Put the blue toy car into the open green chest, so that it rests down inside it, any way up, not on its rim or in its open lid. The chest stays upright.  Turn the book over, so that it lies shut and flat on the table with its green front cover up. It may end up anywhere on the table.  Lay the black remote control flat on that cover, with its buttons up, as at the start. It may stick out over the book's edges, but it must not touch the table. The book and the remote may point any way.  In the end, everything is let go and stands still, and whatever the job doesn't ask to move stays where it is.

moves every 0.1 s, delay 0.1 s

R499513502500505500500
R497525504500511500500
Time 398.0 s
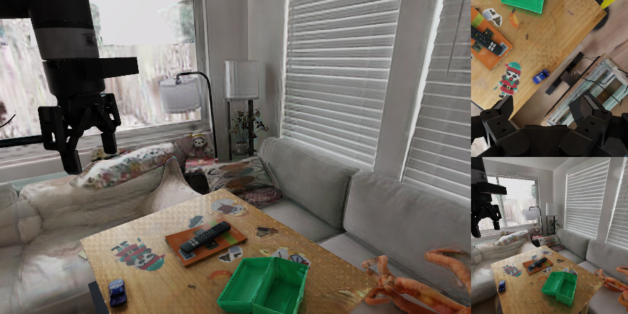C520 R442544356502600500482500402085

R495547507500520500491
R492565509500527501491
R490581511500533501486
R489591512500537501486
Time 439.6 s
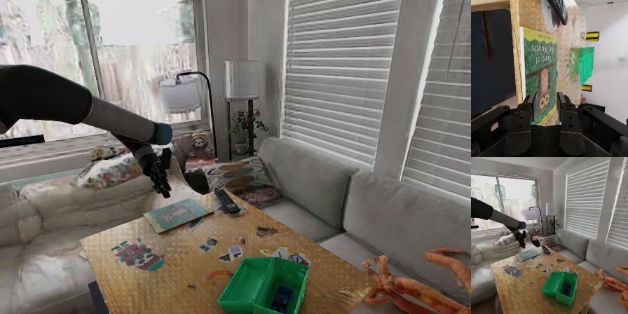C520 R442609460554547430530412464026

R539482504515467535509
R548489501512462534515
R553493500510460534515
R556495499510458533512
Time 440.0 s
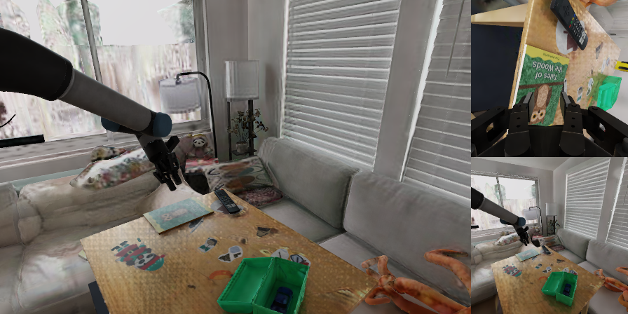C520 R450604462551571451562431463035

R558496499509458533511
R558497499509458533511
R558498499510457533511
R556500499510458533511
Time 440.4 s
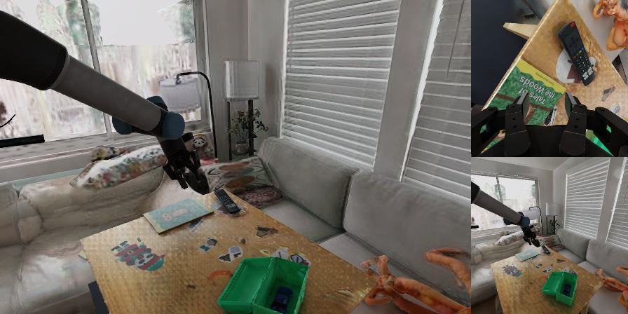C520 R464603462540587473588455485046

R555502499510458533511
R557506499510460532507
R560510500509462531506
R554513500508468526500
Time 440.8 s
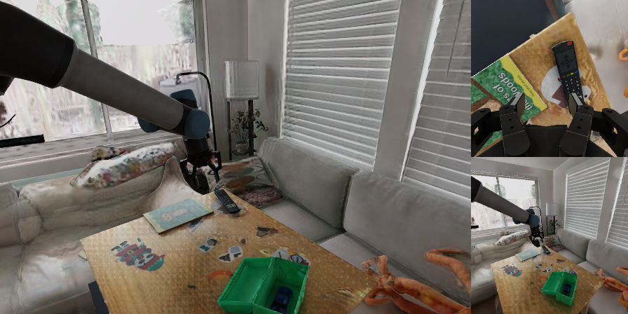C520 R479604462517598493597484519057

R546516500506474521500
R532513500504482514500
R520510500503489509500
R510508500502494505500
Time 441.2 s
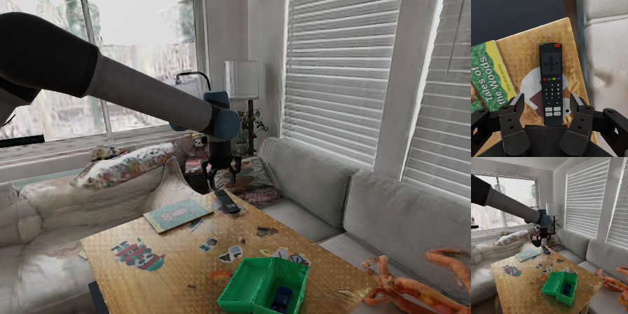C520 R489606462503600499593497537058

R505506500501497503500
R502505500
R500505499
R500504499
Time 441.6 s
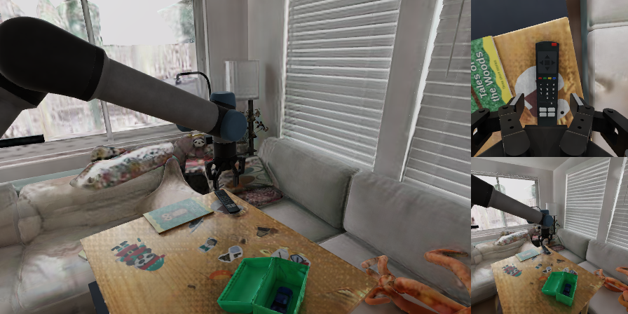C520 R491607462500600500592500540058

R499503499
R499502500
hold
hold
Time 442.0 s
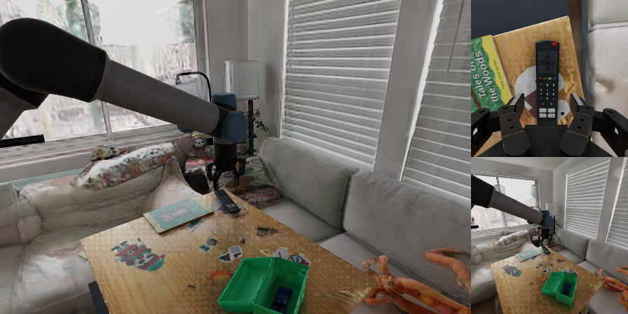C520 R491607462500600500591500541058

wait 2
R499510501
R498520501500501500500
R498527501
R498531501
R498530501
